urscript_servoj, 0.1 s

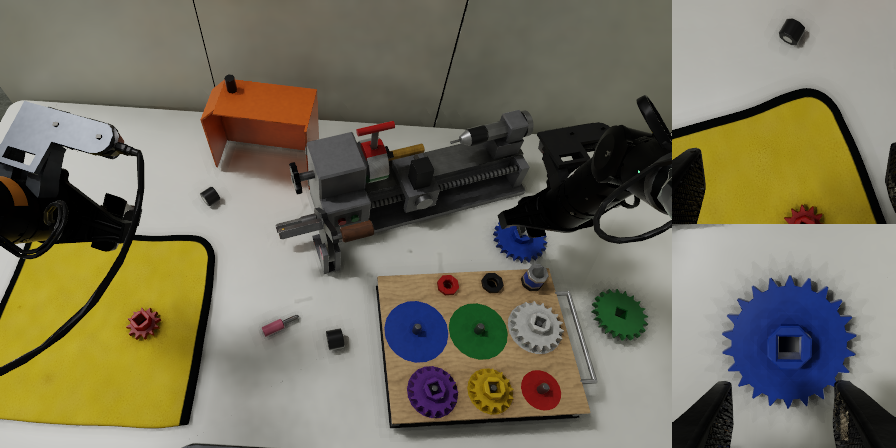R joints -4 108 -67 7 39 -26, 396 -318 78, 24 8 -97, 27 -96 -1, 41. L joints -17 66 -43 1 35 -2, 293 225 230, 56 -15 -81, -26 -97 0, 74. Camera 6 -54 708, 51 3 -86, 6 -100 0
servoj([-0.0692, 1.8764, -1.1638, 0.1196, 0.6741, -0.4585]) # right
rq_move(149) # right
servoj([-0.3038, 1.1462, -0.7528, 0.0217, 0.6036, -0.0283]) # left
rq_move(67) # left

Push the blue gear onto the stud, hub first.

servoj([-0.0770, 1.8835, -1.1717, 0.1293, 0.6700, -0.4682]) # right
rq_move(147) # right
